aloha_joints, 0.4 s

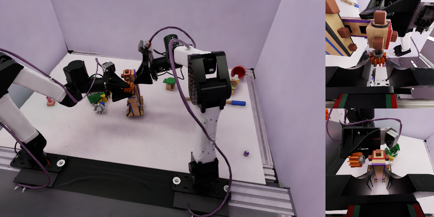R joints 23 104 83 -32 -71 -58, 321 -7 205, -20 95 -24, 97 23 10, 31. L joints -31 87 30 57 45 -86, 240 3 210, 27 -96 0, -7 -2 100, 44. Camera -346 -219 727, 70 11 -71, 15 -99 0
[-0.532, 1.510, 0.521, 0.996, 0.790, -1.508, 0.47, 0.404, 1.823, 1.443, -0.562, -1.245, -1.021, 0.33]

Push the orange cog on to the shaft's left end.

[-0.523, 1.482, 0.564, 0.870, 0.806, -1.542, 0.36, 0.403, 1.817, 1.427, -0.558, -1.242, -1.014, 0.21]
